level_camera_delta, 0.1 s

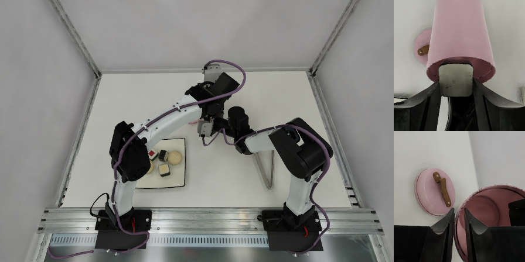R 10 742 505, -83 19 52, 15 -83 53, 11. L 29 665 506, -4 65 76, 100 1 5, 39. Camera 846, -2 87 50, 100 3 0

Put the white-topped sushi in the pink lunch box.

R500500500500500500489 L506508500500501500480
